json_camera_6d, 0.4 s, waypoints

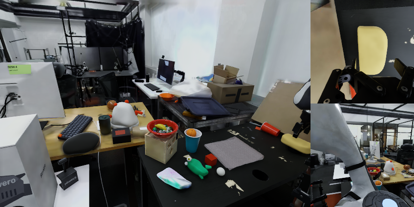R 857 188 887, 6 88 48, -95 20 -25, 88. Camera 597, 0 -94 -35
{"arm": {"position": [0.857, 0.188, 0.887], "rotation": [0.316, 0.437, -0.842, -0.947, 0.199, -0.251], "gripper": 0.088}}

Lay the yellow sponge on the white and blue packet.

{"arm": {"position": [0.863, 0.237, 0.918], "rotation": [0.324, 0.436, -0.840, -0.944, 0.202, -0.259], "gripper": 0.089}}
